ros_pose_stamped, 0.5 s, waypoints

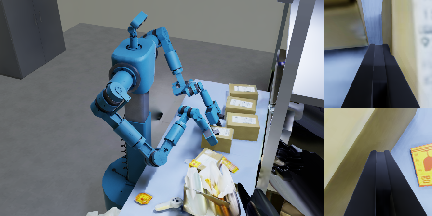R 505 -105 80, 37 36 -86, 50 -86 -14, 0. L 522 29 87, 48 -7 -88, -7 -100 4, 0. Base. Camera 589 -1613 1330, -21 80 -56, 97 26 0
right_pose: {position: {x: 0.5047, y: -0.1047, z: 0.0801}, orientation: {x: -0.935, y: -0.232, z: -0.233, w: 0.133}}
right_gripper: {position: 0.0000}
left_pose: {position: {x: 0.5222, y: 0.0291, z: 0.0867}, orientation: {x: 0.968, y: -0.027, z: 0.248, w: 0.029}}
left_gripper: {position: 0.0000}
base: {forward: 0.0000, left: 0.0000, turn_left: 0.000}

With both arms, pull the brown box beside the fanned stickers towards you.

right_pose: {position: {x: 0.4082, y: -0.0867, z: 0.0796}, orientation: {x: -0.935, y: -0.233, z: -0.234, w: 0.131}}
left_pose: {position: {x: 0.4266, y: 0.0474, z: 0.0856}, orientation: {x: 0.968, y: -0.028, z: 0.250, w: 0.029}}
